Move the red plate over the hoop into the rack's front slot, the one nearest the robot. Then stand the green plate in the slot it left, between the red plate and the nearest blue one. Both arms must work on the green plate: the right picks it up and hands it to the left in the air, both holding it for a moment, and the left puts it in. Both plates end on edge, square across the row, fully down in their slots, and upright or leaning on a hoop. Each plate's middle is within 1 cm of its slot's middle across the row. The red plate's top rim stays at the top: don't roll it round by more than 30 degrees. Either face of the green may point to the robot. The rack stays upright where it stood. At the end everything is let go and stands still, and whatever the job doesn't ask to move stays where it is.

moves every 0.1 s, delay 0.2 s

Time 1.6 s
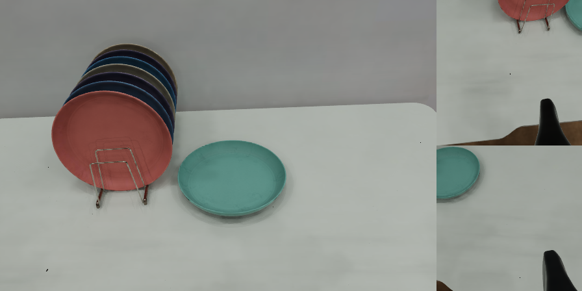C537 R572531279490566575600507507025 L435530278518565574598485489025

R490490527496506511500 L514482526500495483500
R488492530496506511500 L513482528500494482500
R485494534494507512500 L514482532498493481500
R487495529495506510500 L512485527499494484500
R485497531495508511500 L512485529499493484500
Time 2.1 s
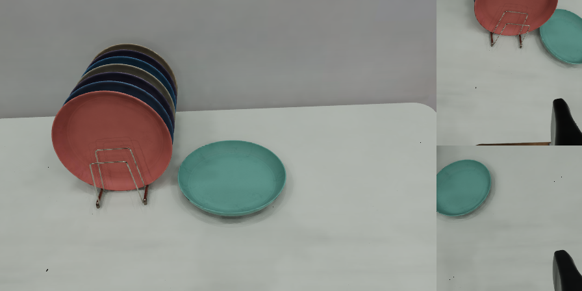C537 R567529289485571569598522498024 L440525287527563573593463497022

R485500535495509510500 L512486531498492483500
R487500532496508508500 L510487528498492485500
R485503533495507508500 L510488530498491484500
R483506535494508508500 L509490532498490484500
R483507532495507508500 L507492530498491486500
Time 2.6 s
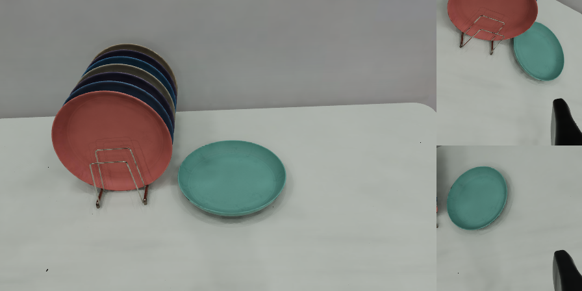C537 R561529301482574565592535485024 L445522297534561572583445507022

R481510532495507509500 L508492530498490485500
R480513534495507508500 L508493532497490484500
R480513531495507508500 L507494530498490485500
R478516530494508508500 L507496531498490485500
R477520530493508509500 L506498533497488484500
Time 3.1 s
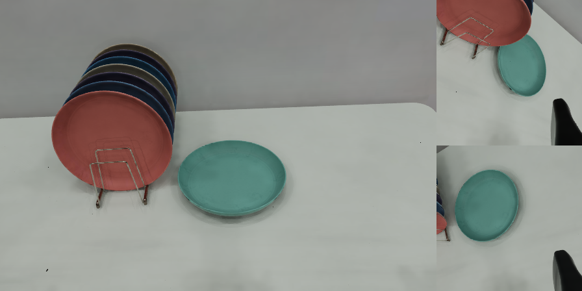C537 R554535313480579559587542473024 L448522308536559572570432521022

R479518527495507508500 L505498531497489486500
R478521526495507507500 L505499531497489486500
R476524526494508507500 L504501532497488486500
R478522523495507507500 L504502530497489487500
R479525522495507506500 L503504531497488487500
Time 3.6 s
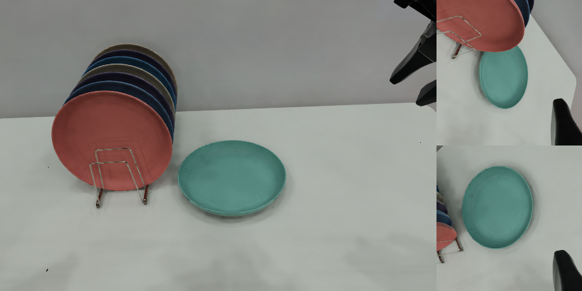C537 R545544323478582552578547459024 L450524320535558573553423536022

R479528521495507506500 L503507532496487486500
R480527519495507505500 L502505529497488487500
R480529517495507505500 L501508530497487488500
R479531516495507505500 L500510531497486488500
R481529515496506504500 L500510528497486489500
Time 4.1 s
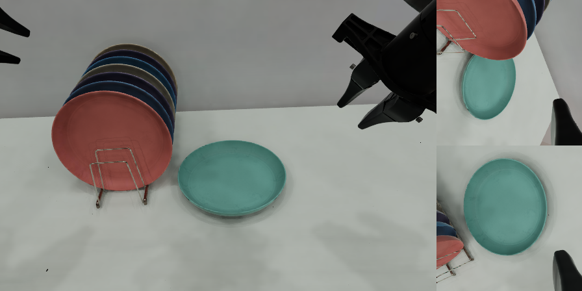C537 R537556329476585547570549447024 L451530330533560573534420550022

R481531513496506504500 L499512528497486489500
R481534512496506504500 L498515529496485489500
R482532511496506504500 L498514527497486490500
R482534509496506504500 L497517526497485490500
R482535508495506504500 L496520526497484491500
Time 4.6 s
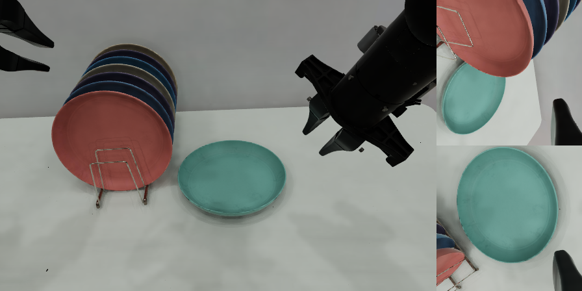C537 R530569333476587543561548437024 L450538340527562574513422561022

R484533507496506503500 L496519524497485492500
R486529505496505503500 L495519521497486493500
R488525504497505503500 L496516518498487494500
R490522503498503502500 L496514515499488494500
R491519502498503502500 L496511513499490495500
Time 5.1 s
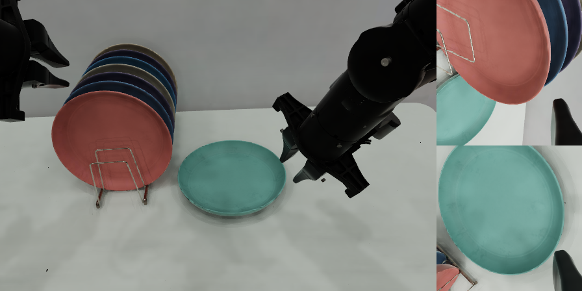C537 R524582335476589539554546430024 L448547348519564574494425566022

R493516502498503502500 L497509512500492496500
R495510502 L498504509501495498500
R496509502 L499503508501496499500
R496509502 L499503508501496499500
R496510502499501501500 L499504508501496499500
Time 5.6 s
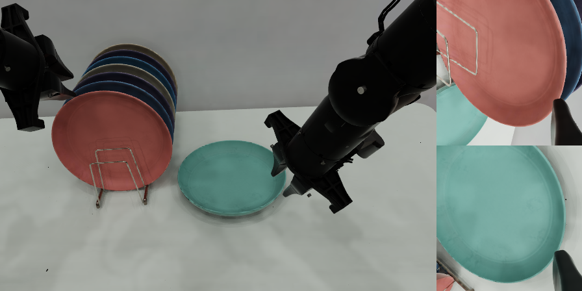C537 R522587335475589537551545426024 L447552351514566574483428567022

R496510501 L498505508500495498500
R495510501499501501500 L498505508500495498500
R496508501 L499503507501496499500
R497505501 L499500506501497499500
R499503502 L500498505
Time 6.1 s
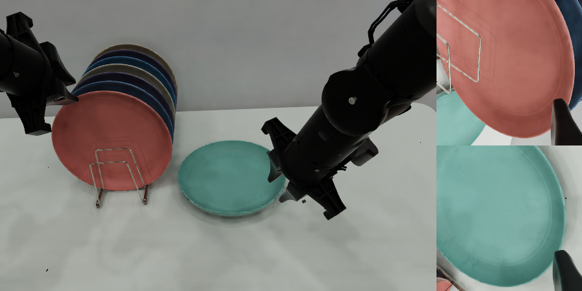C537 R520591335475590536549544425024 L447555352512567573479429568022

R499503502 L500497504
R499502502 L500498504
R499503502 L500498504
R499502501 L500498503
L500498502
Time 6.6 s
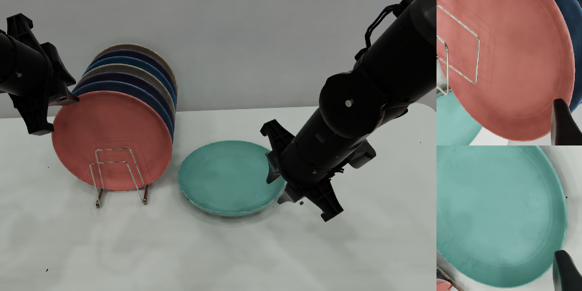C537 R520591335475590536549544425024 L446555353511566574478429567022

hold
hold
hold
hold
R498508502 L499505505501499498500
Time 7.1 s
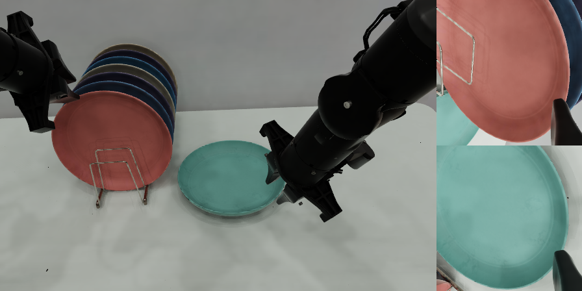C537 R520591335475590537549544425024 L446554353511566574478429566022

R497516505 L498509510502498496500
R495523507501501500500 L497513514502497494500
R495524507 L497512516502498495500
R495521507 L496510515502498496500
R495516507 L496508513502498498500
R496512506 L497506511
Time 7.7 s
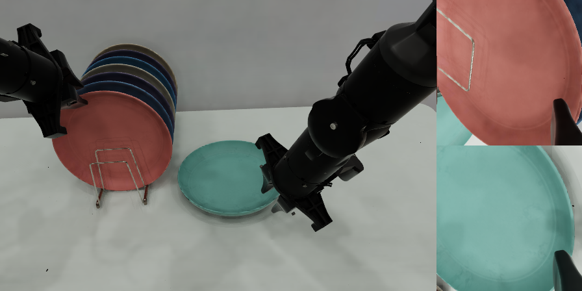C537 R518600337474589537548545425024 L447559358513564575473429565022

R497510505 L497505510
R497507503 L496504507
R497507503 L496504506
R497507503 L496504506
R498507504 L497504507
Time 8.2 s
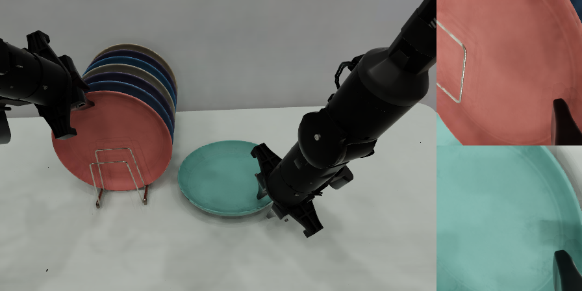C537 R517604339475589537548545425024 L447562361513564576472429564022

R498507503 L497504507
R499504502 L496502505
R499502501 L496501503
L496500502
L496499501
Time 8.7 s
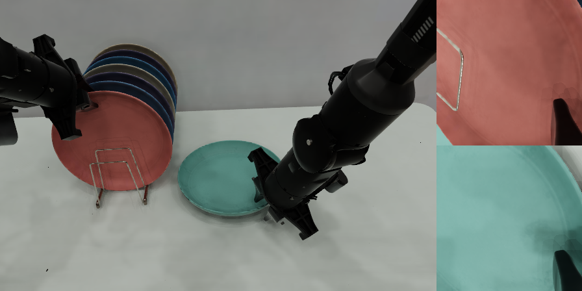C537 R516607340475589537548545425024 L448563363513564576472429564022

L496499501
L496499501
L496499501
L497499500
L499499500
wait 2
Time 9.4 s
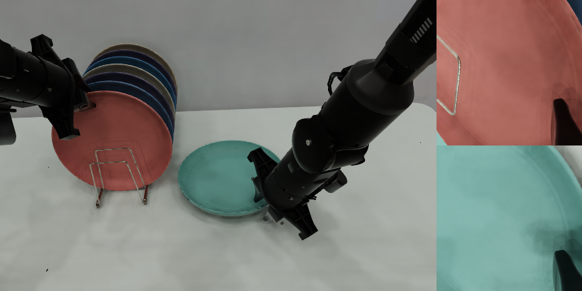C537 R516607341475589537548545425024 L446563363512563576471429564022

hold
R500500500500500501477 L500500500500500500477
R500500500500500501477 L500500500500500500477
R500500500500500501490 L500500500500500500491
hold
hold
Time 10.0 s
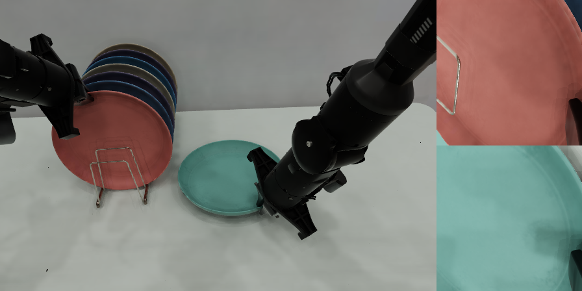C537 R516607341474589538547546425004 L446563364512563577471429564004

hold
hold
hold
hold
hold
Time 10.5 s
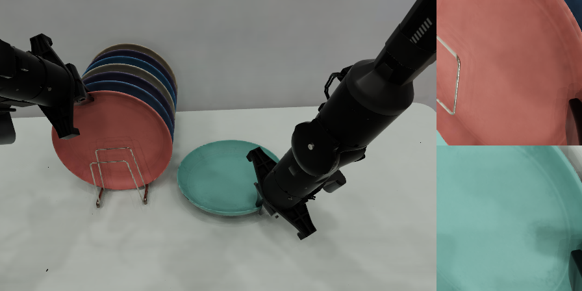C537 R516607341474589538548546425004 L446563364512563577471429564004

R507491503500502500497 L501496499
R512481506500504499497 L501492499501500501496
R517474514504500498497 L501487498
R519469522509495497497 L501482498503501502496
R517471525514489495497 L503478496505501502496
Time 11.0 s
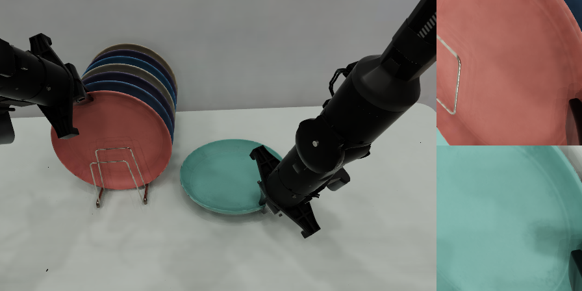C537 R518604342475589538548546425004 L446563363511563576472428564004

R515475525516486494497 L505475494506501502496
R513476525518484493497 L505473492507500501496
R512476526519484493497 L504471491507500501496
R511474525519484493497 L504469491507500501496
R510473525519484492497 L503468491507500502496
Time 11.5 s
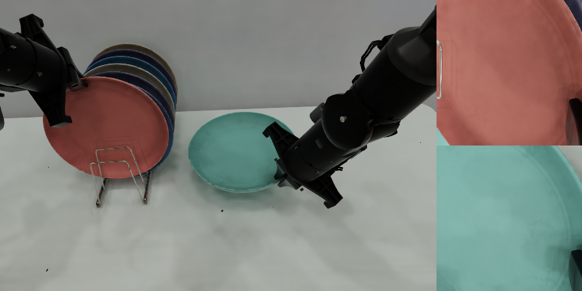C537 R525596350474583549563553443004 L447554361510559580474424559004

R509473523519485492497 L503467493507500501496
R508473522520485491497 L502467493506500500496
R508473520520485491497 L502470494504500500496
R507472519519486491497 L502473495
R505475516516489492497 L504479496502501499496
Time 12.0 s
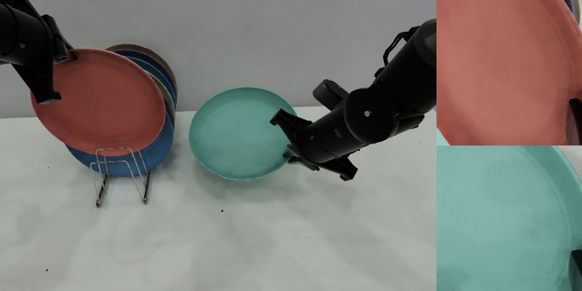C537 R529590357472574561579554471004 L447541359509552585474419552004

R503478513513491494497 L505481498502502499496
R502483510509495497497 L506486499502502499496
R501486508506498499497 L506490499
R501488507505499500497 L505493499
R500488506504500500497 L506494499
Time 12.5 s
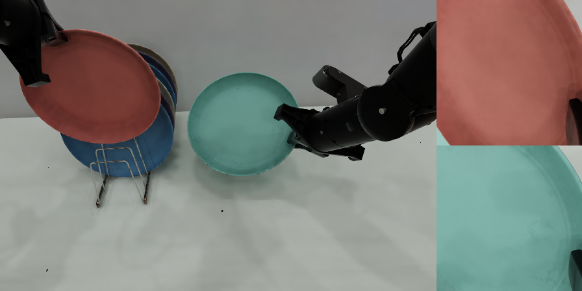C537 R530586360470569566586550487004 L446537358509551586474418551004

R500488506504500501497 L506494499
R501489506504500501497 L506494499
R501491505503501501497 L505495500
R501494503 L503496500
R500497502 L501498500
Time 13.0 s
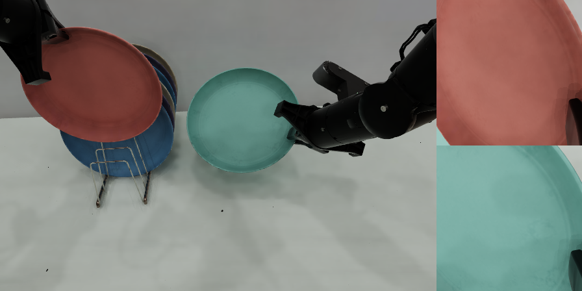C537 R530584361469567568586550489004 L447536358510550586474418551004

hold
hold
hold
R499497501502498499497 L500500496
R499494502505495497497 L500499492
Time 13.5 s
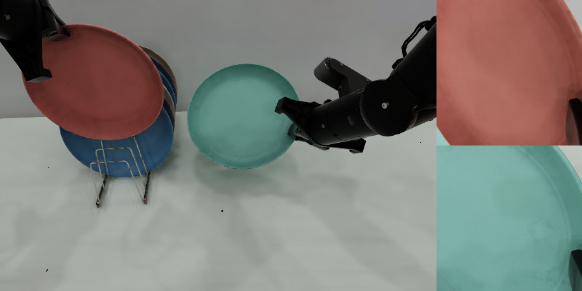C537 R530583362470566569586550489004 L448535358510550586475418551004

R499489504509491493497 L500500485498500499496
R499485505513489491497 L499503480
R499483505515487489497 L499510481497500500496
R499482505516487488497 L499516483497500501496
R500482505516487487497 L499520488497500501496
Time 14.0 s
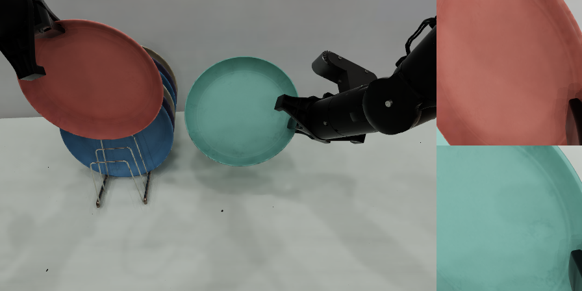C537 R530578363468560573590544503004 L448533353511550586473418551004

R501481505516487487497 L497520492
R501481504517488487497 L496520496
R500481503517488487497 L496522498499499501496
R500481502517489486497 L496526501
R499480502517489486497 L496528502497499501496
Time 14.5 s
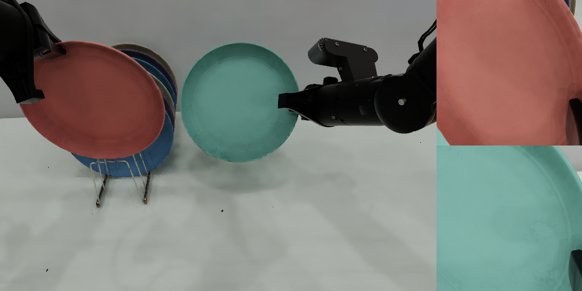C537 R530571366464549580593525527004 L448540350512552584473420554004

R499480501517489486497 L495529504497498501496
R498480501517489486497 L495529504498498501496
R498480500517490486497 L493528504498498501496
R497480499517490487497 L493527504
R496480497517491487497 L494525505498499501496
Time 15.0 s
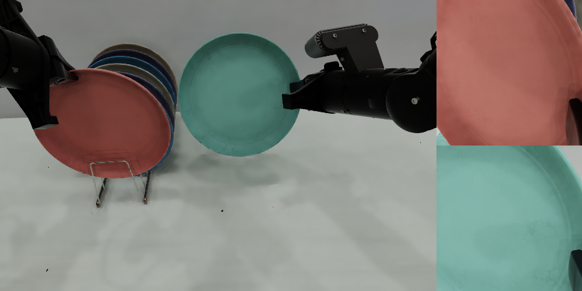C537 R530562367461536584590499543004 L449550351513556582473422557004

R496481497516492488497 L494523505498499501496
R497486497512494491497 L494518504
R497488497510495492497 L494514504499498500496
R497490497509495493497 L494512504
R497491497508496493497 L494511504499499500496
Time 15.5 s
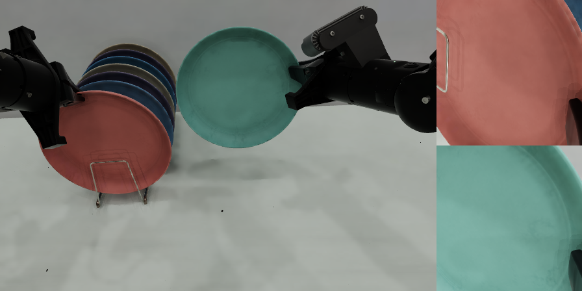C537 R529555367457526587584476548004 L449557352512559580474424560004

R497492497508496494497 L495510504
R498492497507496495497 L496510504499499500496
R498492497507496495497 L496511504
R498494497505497496497 L496509504
R498497497503498498497 L495507503
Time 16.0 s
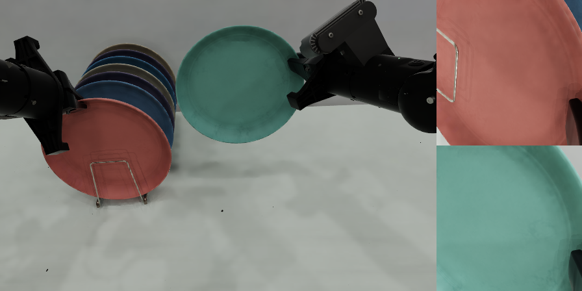C537 R528552366455520587579463549004 L448561353512560579473426561004

R499499498 L496504502
R499500498 L496503502
R499500498 L496502502
R499500498 L496502502
L496502501
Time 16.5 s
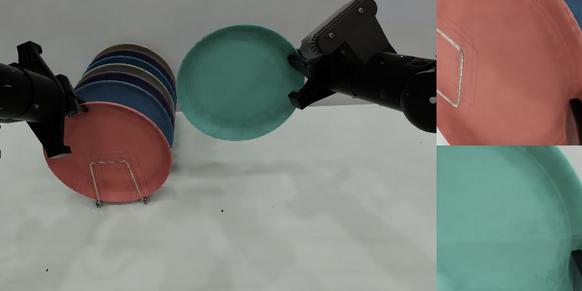C537 R528551366455518587578460549004 L448562353512561578473426562004

L498501501
hold
hold
hold
hold
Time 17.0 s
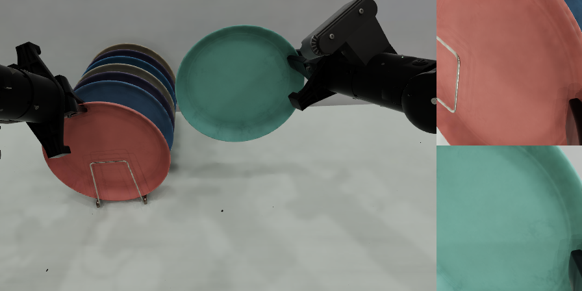C537 R528551366454518587577460549004 L447562353511560579473425561004

L499501499499500500524
L499501499499500500524
L500501499499500500517
hold
hold
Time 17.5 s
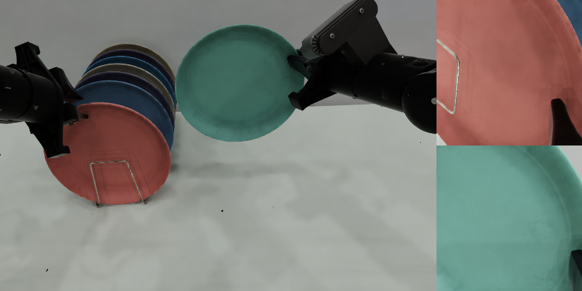C537 R528551366454518587578461549004 L447562354511560579473425561027

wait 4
L499495491
L497488482
L508480483502500498500
L520476488504500495500
L532477499506500493500
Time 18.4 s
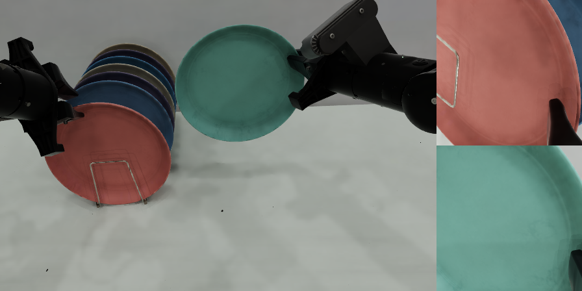C537 R528551366454518587578461549004 L446558351511559580472425560027

L536479507506500493500
L537479514508500493500
L538479515508499493500
L540481513508498492500
L540482510507498492500
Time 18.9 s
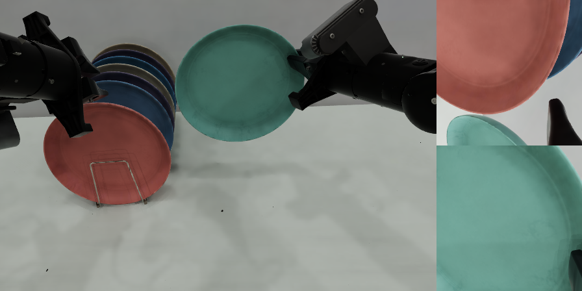C537 R528551366454518587578461549004 L461550352517552584465423554027

L540483508506498492500
L541483505505498493500
L540484503505498493500
L541486501504497493500
L539489500503497493500
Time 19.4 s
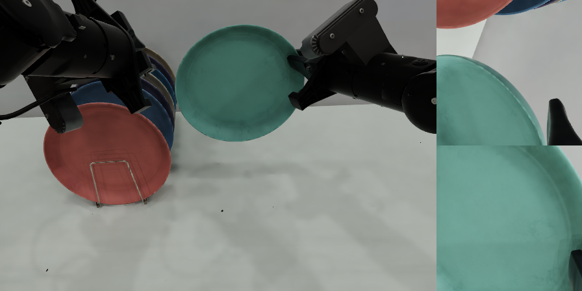C537 R528551366454518587578461549004 L478543355521544588456425548027

L536491500503497494500
L524494500502498496500
L516499507502498498500
L512502512
L511503514501499499500
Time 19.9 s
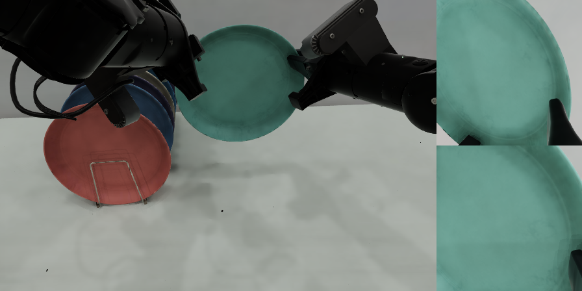C537 R528551366454518587578461549004 L491540355522540589448427545027

L509503512
L505503511
L503504510
L502504510
L503504510
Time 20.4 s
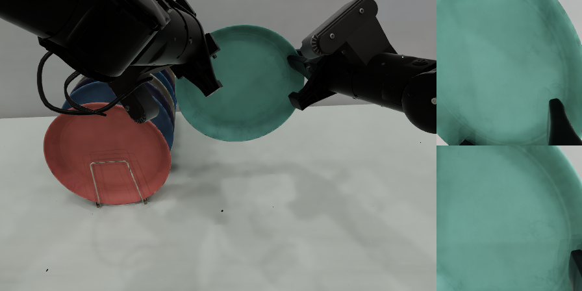C537 R528551366454518587578461549004 L494542360522539590448427544027

L503504509
L503504507
L503503504
L503502503
L502501502
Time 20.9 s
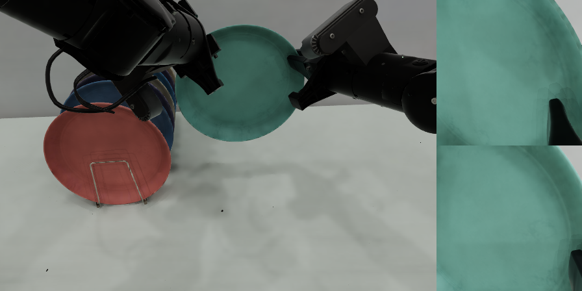C537 R528551366454518587578461549004 L494543363521539590447427544027

L502501501
L502501501
L502501501
L502501501
hold
hold
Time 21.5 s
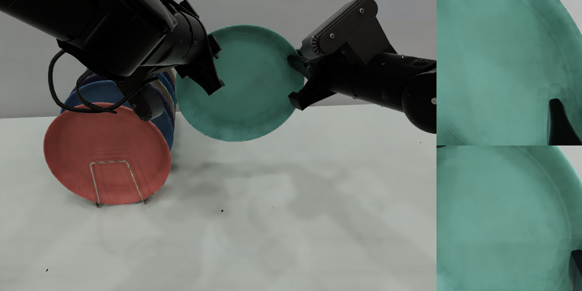C537 R528551366454518587578461549004 L494543363521539590447427544027

hold
hold
L500500500500500500472
L500500500500500500472
L500500500500500500486
L500500499500500500495
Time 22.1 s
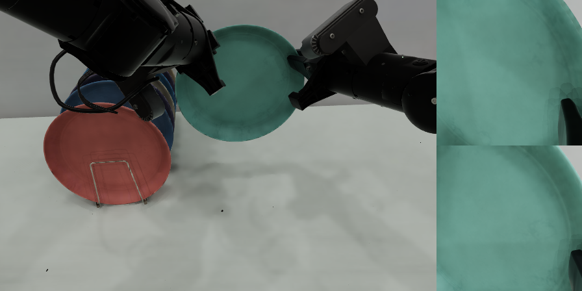C537 R528551366454519587578460549004 L495543363522539590447428544005

L500500499500500501495
L500500499500500501495
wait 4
R499500500500500500540
R499500500500500500540
R499500500500500500536
R500502500500500499516
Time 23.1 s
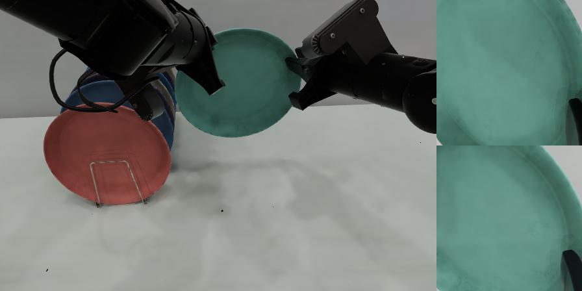C537 R528550366454518587578461549034 L495543363521539590449426544004

hold
hold
hold
hold
hold
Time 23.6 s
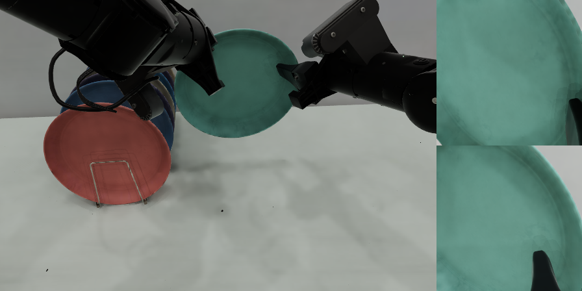C537 R528550366454518587578461549050 L495543363521539590448427544004

hold
hold
hold
R504500492
R509498484
R515496472 L489495500499501501496
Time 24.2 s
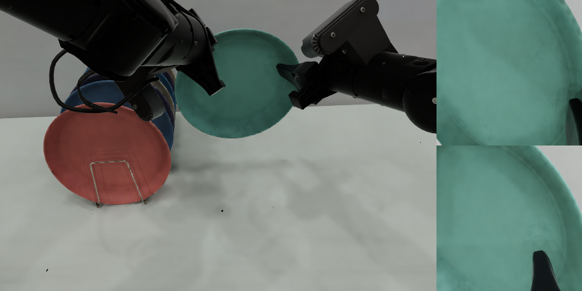C537 R528550365454518587578461549050 L495543363521539589448427544004

R519492465 L478490500498501503496
R515493474 L480491501498501503496
R511494481 L472487502498501504496
R509495485 L465486502496502505496
R508496486 L466487500496502505496
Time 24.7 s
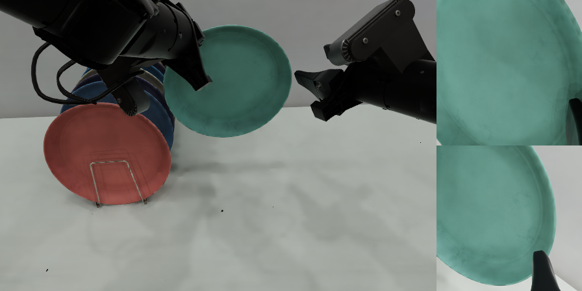C537 R533549355455518587578461549050 L489541363521541589449427546004

R506497490 L462488499497502507496
R503498494 L458491498497501508496
R502499497 L460493497498501508496
R502499498 L459494496498501508496
R502499498 L457494496499501508496
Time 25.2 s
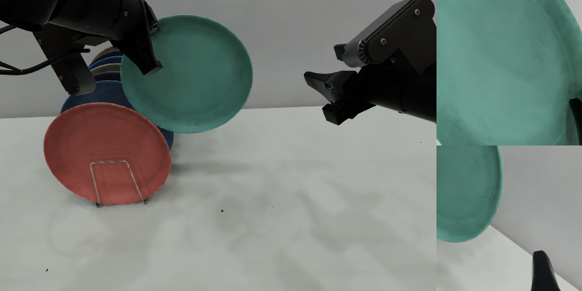C537 R535548352455518587578461549050 L474536363518547587456425550004

R502499498 L458495496499501508496
R501500498 L458498496499501509496
L458500495499501510496
L466501496499502509496
L474510495499502508496
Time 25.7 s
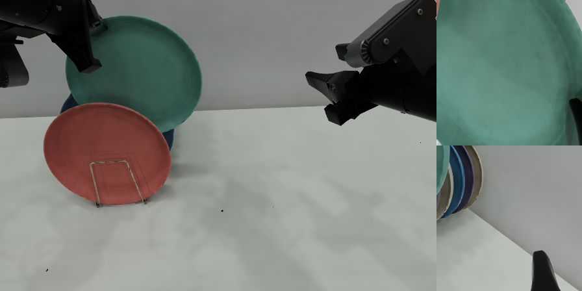C537 R535548352454518587578461549050 L456535361512550586463422550004

L478519494498502508496
L487531497497502506496
L494536501497501505496
L497529504498500504496
L497526505498500503496
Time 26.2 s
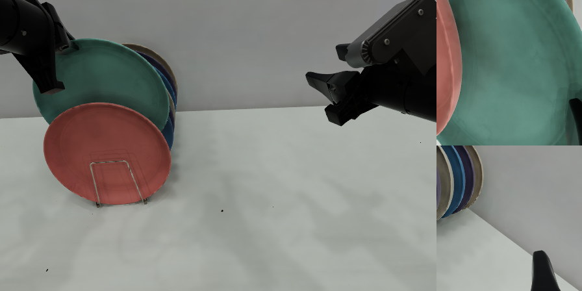C537 R535548352454518587578461549050 L448544359509553584471420553004

L497524505498500503496
L497523505498499503496
L496521505498499502496
L496514504
L497511503499500501496
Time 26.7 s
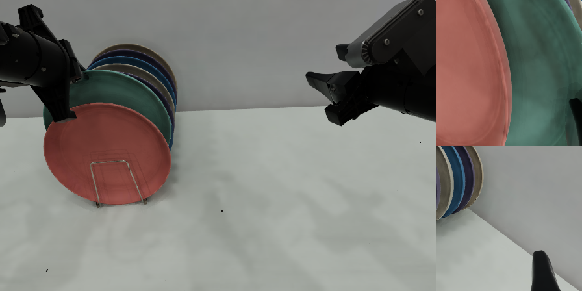C537 R535548352454518587578461549050 L448554361507557582474422556004

L496510503
L496510504498500501496
L496510504
L496510504
L497511504498500501496
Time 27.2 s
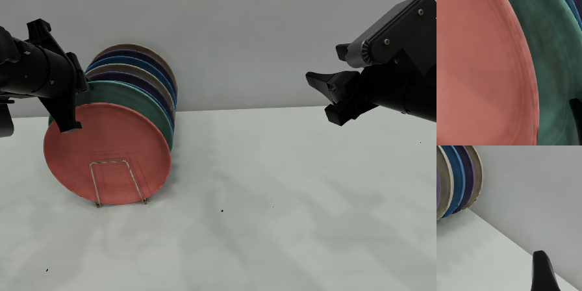C537 R535548352454518587578461549050 L448558361507558581474422557004

L497508503
L497505503
L497503502
L497502502
L497502502
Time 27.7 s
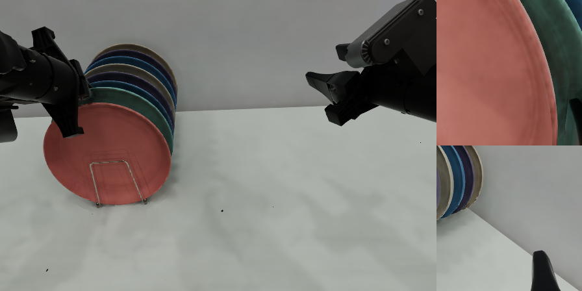C537 R535548352454518587578461549050 L448560362507559580474423558004

L497502502
L498502502
hold
hold
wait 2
L500499500500500500514
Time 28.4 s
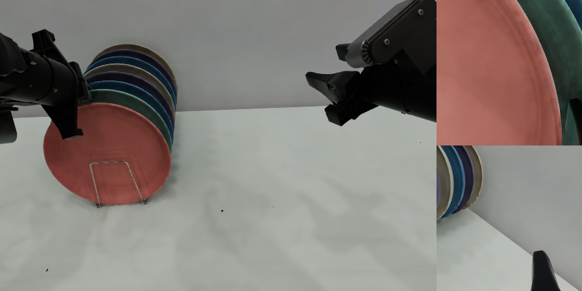C537 R535548352454518587578461549050 L448561362506560580474423559004

L500499500500500500509
L500499500500500501505
hold
hold
hold
